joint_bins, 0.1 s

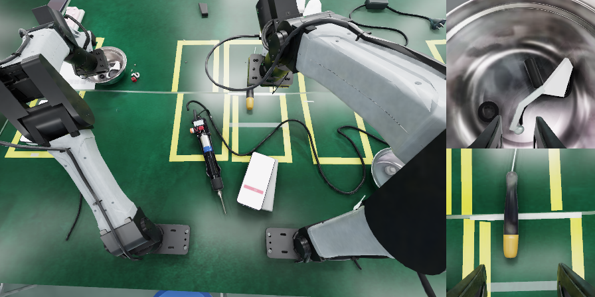R joints 18 100 80 -41 7 16, 418 -89 153, 49 2 -87, 0 -100 -3, 56. L joints 28 147 129 -43 6 10, 549 467 40, 48 12 -87, 27 -96 1, 26. Camera 53 4 559, 36 3 -93, 3 -100 -2

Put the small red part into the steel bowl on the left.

128 128 128 128 128 128 146 127 124 123 129 126 125 67
